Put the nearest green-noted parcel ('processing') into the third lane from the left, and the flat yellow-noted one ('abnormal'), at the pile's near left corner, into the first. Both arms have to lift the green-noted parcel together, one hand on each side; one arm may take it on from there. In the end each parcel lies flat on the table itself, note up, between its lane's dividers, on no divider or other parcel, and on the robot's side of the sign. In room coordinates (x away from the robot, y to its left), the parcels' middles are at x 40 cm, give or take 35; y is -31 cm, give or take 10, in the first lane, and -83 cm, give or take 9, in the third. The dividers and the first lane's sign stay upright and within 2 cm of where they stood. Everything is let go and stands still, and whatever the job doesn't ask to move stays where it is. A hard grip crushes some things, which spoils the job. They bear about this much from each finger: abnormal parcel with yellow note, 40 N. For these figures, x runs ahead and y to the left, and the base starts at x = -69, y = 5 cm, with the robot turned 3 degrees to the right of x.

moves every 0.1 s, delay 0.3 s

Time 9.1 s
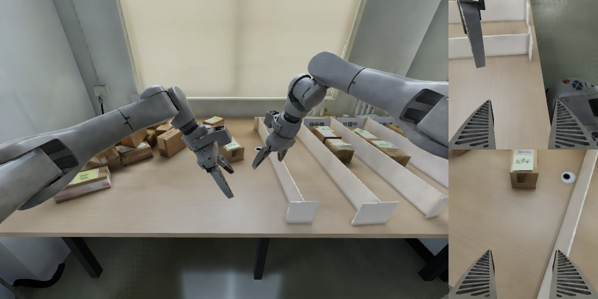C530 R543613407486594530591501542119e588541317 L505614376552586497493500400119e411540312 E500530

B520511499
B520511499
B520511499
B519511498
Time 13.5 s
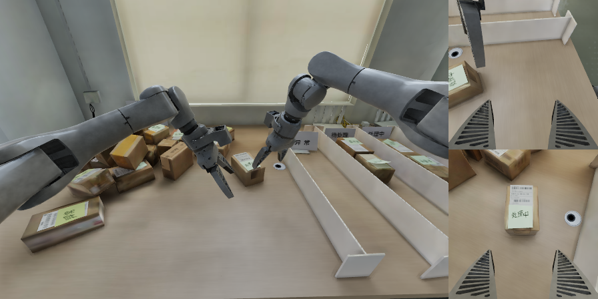C530 R543613407486594530591501542119e588541317 L505614376552586497493500400119e411540312 E500530

B520512499
B520512499
B520512499
B520512498
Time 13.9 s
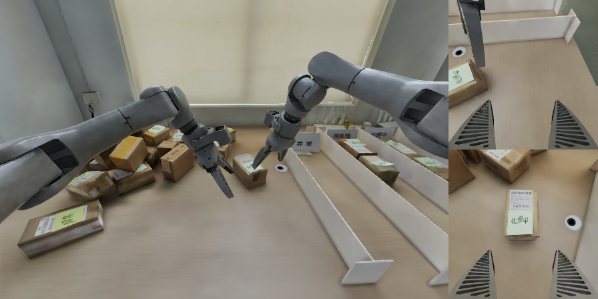C530 R543613407486594530591501542119e588541317 L505614376552586497493500400119e411540312 E500530

B519511498
B519511499
B519511499
B519511499
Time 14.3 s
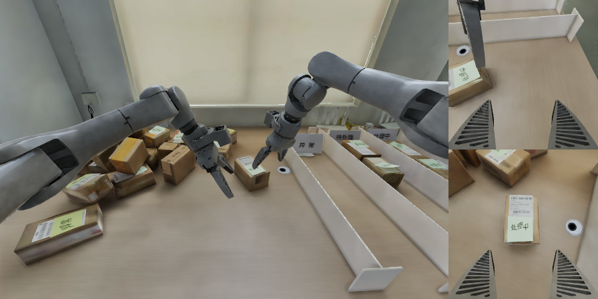C530 R543613407486594530591501542119e588541317 L505614376552586497493500400119e411540312 E500530

B520511498
B520512498
B515509499
B511507499
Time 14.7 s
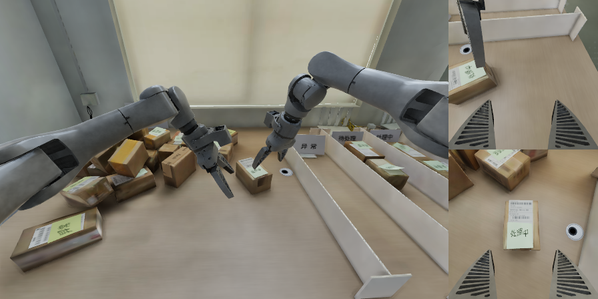C530 R543613407486594530591501542119e588541317 L505614376552586497493500400119e411540312 E500530

B507505500
hold
hold
hold
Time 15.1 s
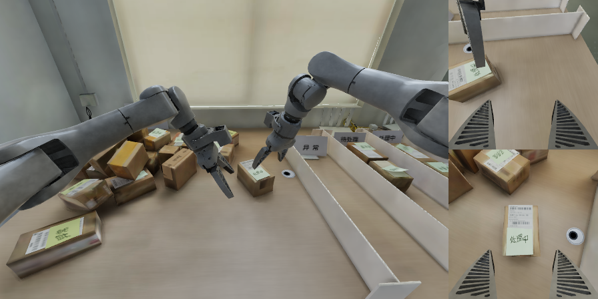C530 R543613407486594530591501542119e588541317 L505614376552586497493500400119e411540312 E500530

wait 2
R498505502
R496511504
R495515504
R495516504e502497499
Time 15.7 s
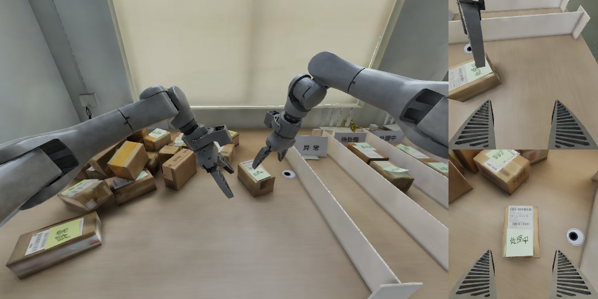C530 R543614407486594530591500542119e587541317 L505614376552586497493500400119e411540312 E500530

R495516504e503494499
R494501507
R494503506
R495511504
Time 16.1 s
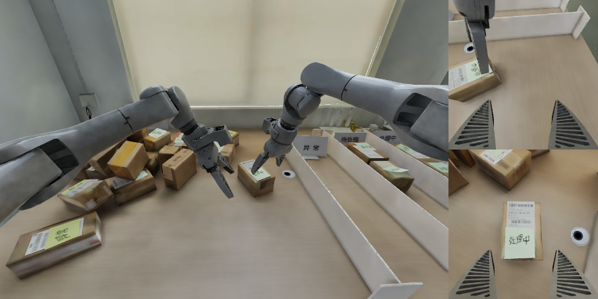C530 R542621408487595530591500542119e586542317 L505614376552586497493500400119e411540312 E500530

R496515505e499499500
R496516504e499497500
R493507508
R494505506
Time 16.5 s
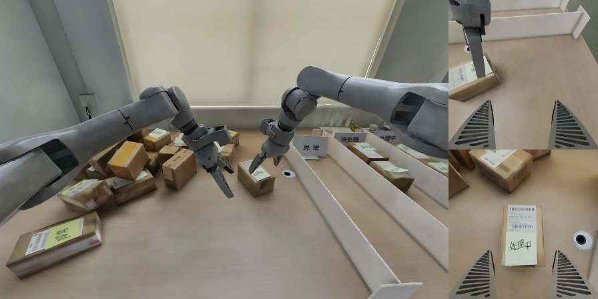C530 R541626409487595529591500542119e586541318 L505614376552586497493500400119e411540312 E500530

R498508504
R499511503
R499510503
R498509503e500497500
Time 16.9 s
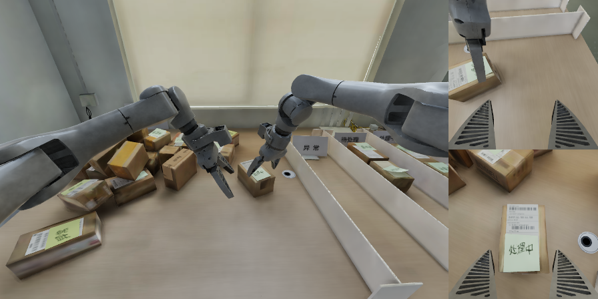C530 R539628411485594530591501542119e584541318 L505614376552586497493500400119e411540312 E500530

R499509503e500496500
R495502505
R496502503
R497504502
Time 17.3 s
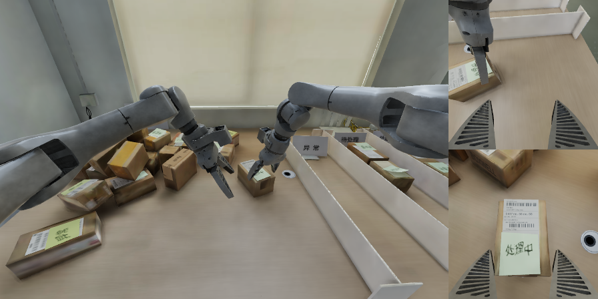C530 R540632412486594530591500542119e583542319 L505614376552586497493500400119e411540312 E500530

R498506502
R499507502
R500506501
R500505501e502497500
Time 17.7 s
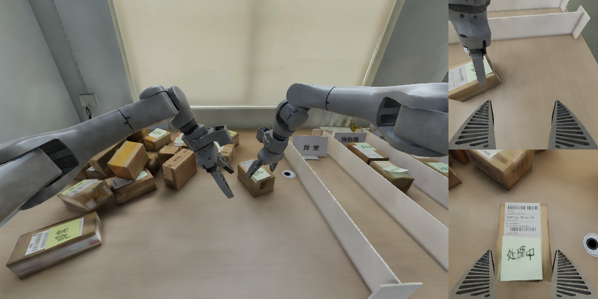C530 R538633413485594530591501542119e582541319 L505614376552586497493500400119e411540312 E500530

R500505502e501497500
R497500504
R497501503
R498502501
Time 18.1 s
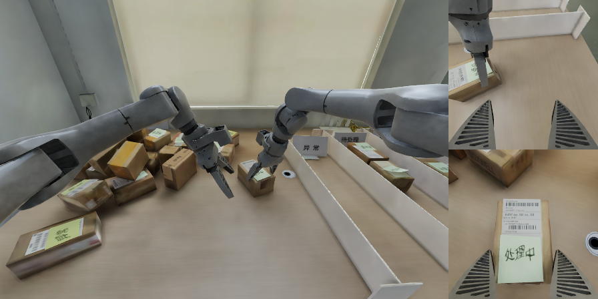C530 R539635413486594530591500542119e582542319 L505614376552586497493500400119e411540312 E500530

R499503501
R500504501
R500505501
R499505501
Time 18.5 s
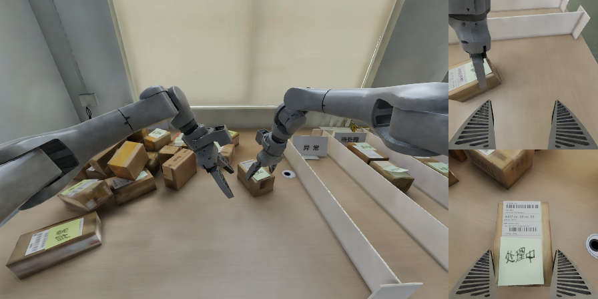C530 R538635414486594530591501542119e581541319 L505614376552586497493500400119e411540312 E500530

R500505501
R500504500
R500503500
R500502500501500500460
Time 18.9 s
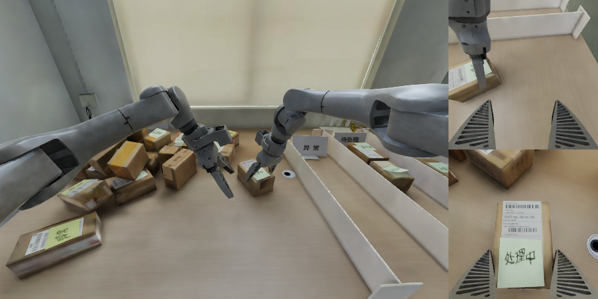C530 R538636414486594530591501542119e581542319 L505614376552586497493500400119e411540312 E500530

R500502499501500500460
R500502499500500500460
R501502499499500500460e498497501
R500502499500500500460
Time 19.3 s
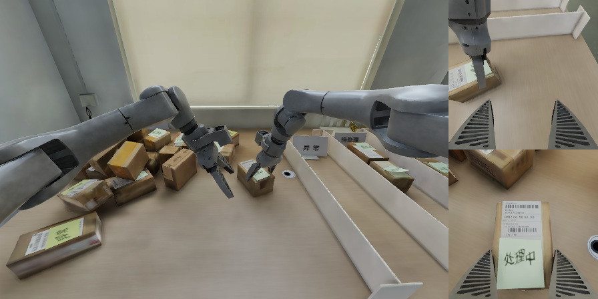C530 R538636415486594531591500542116e581542319 L505614376552586497493500400119e411540312 E500530

R500499500499500499490
R500498500497500498490
R500498501
R499498501
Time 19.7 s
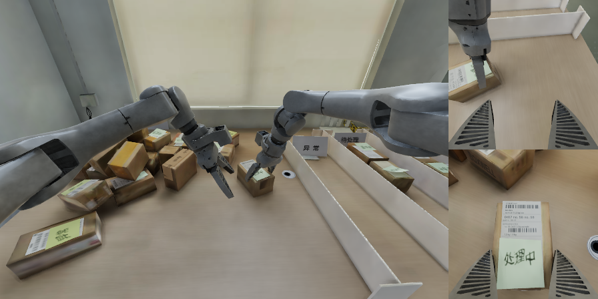C530 R538637415486594531591500542116e580541319 L505613376552586497493500400119e411540312 E500530

hold
hold
hold
R501501498500498500490
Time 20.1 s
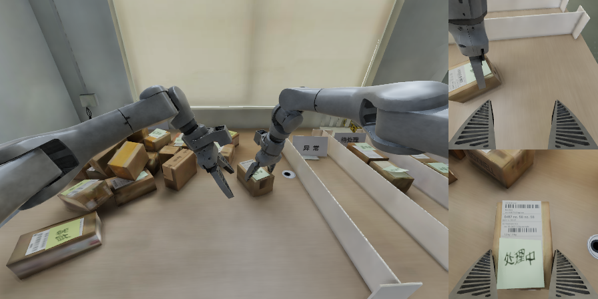C530 R537636415487595529591500542116e576541320 L505613376552586497493500400119e411540312 E500530

R502501495500496500490
R501501491500493500490
R500500489500490500490
R499499491500493501490
R499499490500493501490
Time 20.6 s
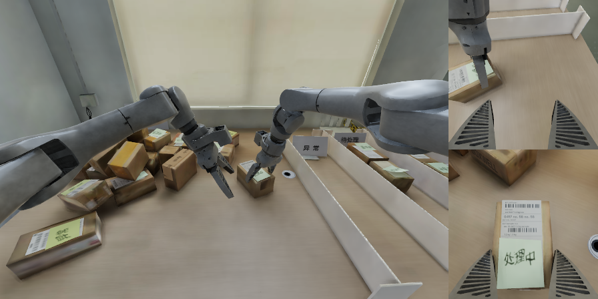C530 R538637413486595528589500546115e578540320 L505613376552586497493500400119e411540312 E500530

R499499489501491500490
R499499487501489500490
R499499490500492501490
R499499489500492501490
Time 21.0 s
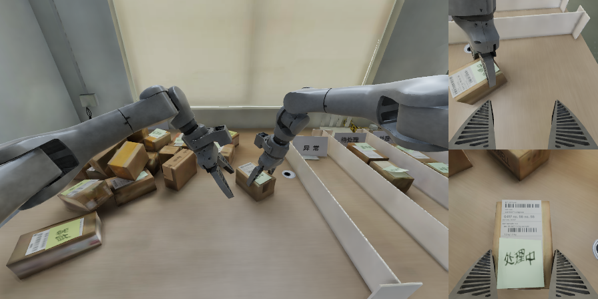C530 R537637408483595526583500556115e584538318 L505613376552586497493500400119e411540312 E500530

R498499488500490500490
R498499486500489500490
R498499489500491501490
R498499489501491501490
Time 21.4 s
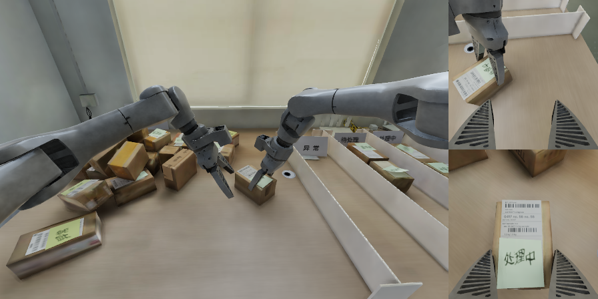C530 R537637403479595523574500568115e590536316 L505613376552586497493500400119e411540312 E500530

R497499488501490501490
R497499485500489500490
R498499488500491500490
R497499489500491501490
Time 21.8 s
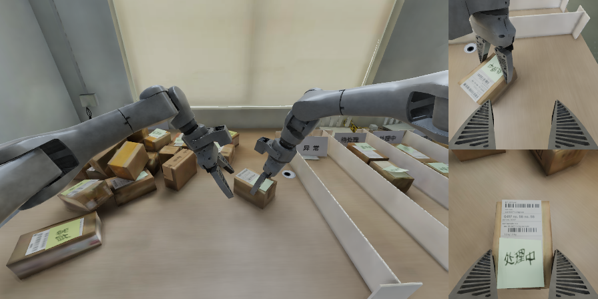C530 R537637398476595520564500577115e594533314 L505613376552586497493500400119e411540312 E500530

R497499488500490501490
R497499486500489501490
R497499488500491501490
R497499488500491501490
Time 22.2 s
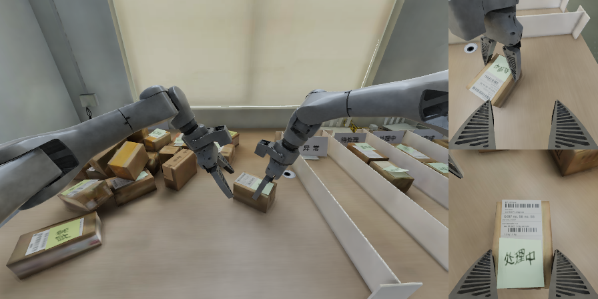C530 R536637392474595516552500585115e598532312 L505613376552586497493500400119e411540312 E500530

R496499488500490500490
R496499487500490500490
R496499488500491501490
R497499490500491501490
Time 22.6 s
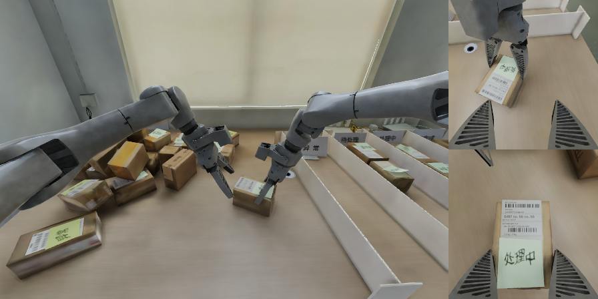C530 R536637388472595513542500591115e600530311 L505613376552586497493500400119e411540312 E500530

R497499491500492501490
R496499491500493501490
R497499492501494500490
R497499493501494500490
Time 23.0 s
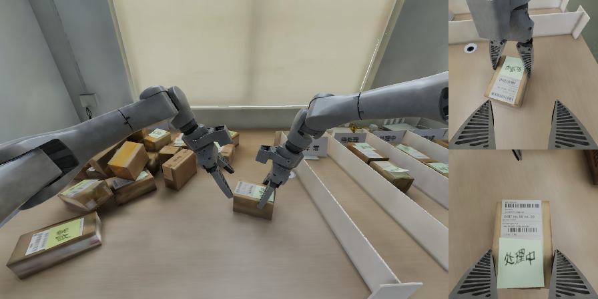C530 R535637383470595509529500596115e602529310 L505613376552586497493500400119e411540312 E500530

R497499493500495501490e504504498
R498499496500497501490e503505498
R497501495499497501490
R497501494500496501490
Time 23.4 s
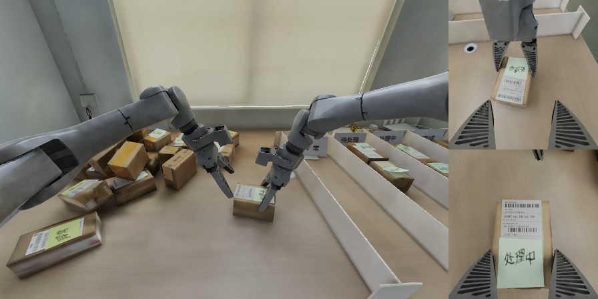C530 R535636380470595507522499598115e603528309 L505613376552586497493500400119e411540312 E500530

R497500496500496501490
R498501495500497501490
R498500497500497501490
R498500496500497500490
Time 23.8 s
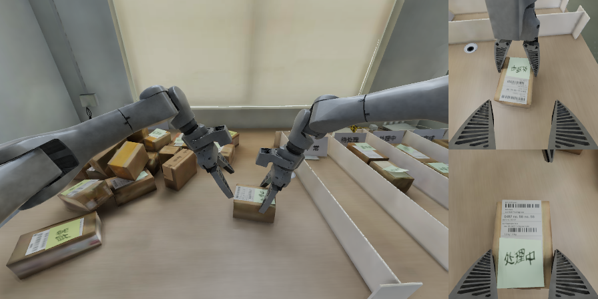C530 R534636379469595506518500598115e604529308 L505613376552586497493500400119e411540312 E500530

R499500496500497500490
R499500497
R498500497500497501490
R498500496
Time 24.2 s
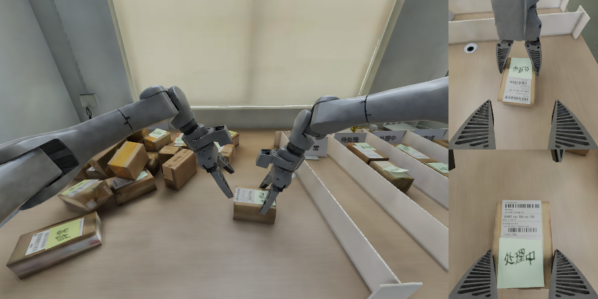C530 R534637377469595504514500599115e605529308 L505613376552586497493500400119e411540312 E500530

R499500497
R499500497500498500490
R499500497
R498500496500497500490
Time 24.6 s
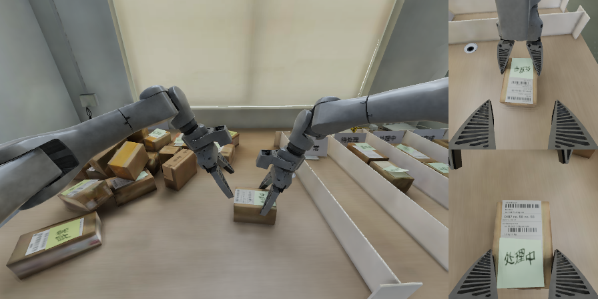C530 R534637376468595504512500599115e605529307 L505613376552586497493500400119e411540312 E500530

R498500496500497501490
R498500497500497501490
R498500497
R499501497
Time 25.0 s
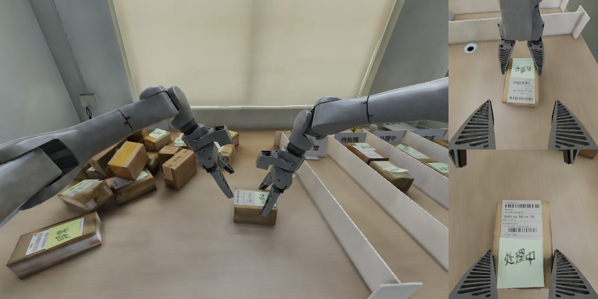C530 R534637375468595503509500600115e605529307 L505613376552586497493500400119e411540312 E500530

R499501498
hold
hold
L502506501
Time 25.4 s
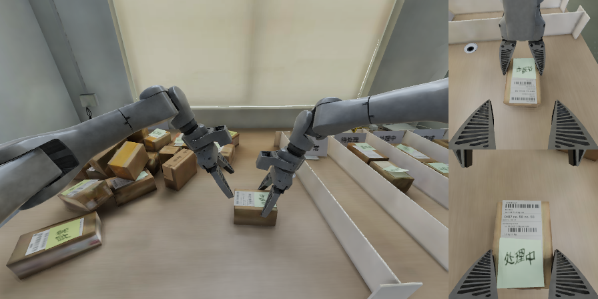C530 R534637375468595502507500600115e606529307 L505613376552586497493500400119e411540312 E500530

L504512501
L506515500
L506515500e504492503
L506515501e504489504
L502502506
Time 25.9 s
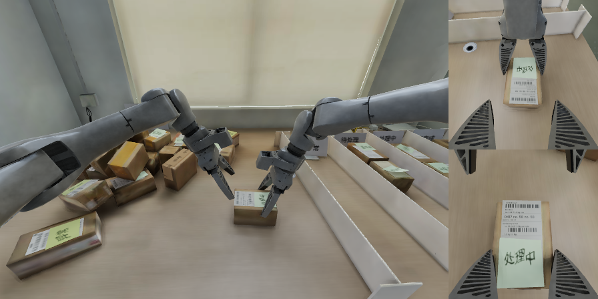C530 R534637375468595502507500600115e606529307 L507617376552585497493500400119e412540313 E500530

L503504503
L506510500
L508514499e507494504
L509514499e508492505
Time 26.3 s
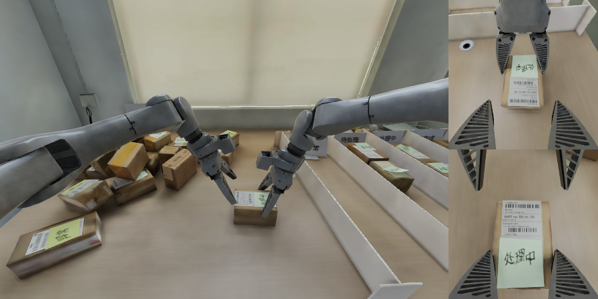C530 R534637375468595502507500600115e606529307 L508621377551586497493501400119e413539313 E500530

L507507504
L505504502
L506507499
L508510499
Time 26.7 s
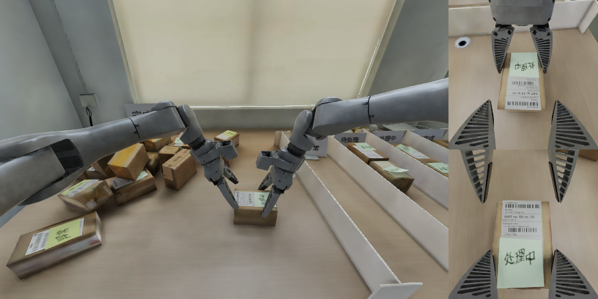C530 R534637375468595502507500600115e606529307 L510626376551586497493500400119e415538314 E500530

L508512498e508498504
L508512499e508496504
L508506503
L508506501
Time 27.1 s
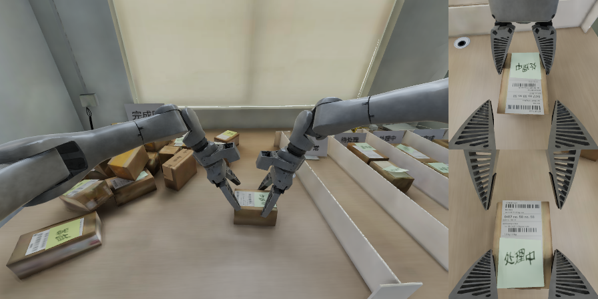C530 R534637375468595502507500600115e606529307 L512630376551586497493500400119e416539315 E500530

L507508499
L506509498
L505507499
L504505500
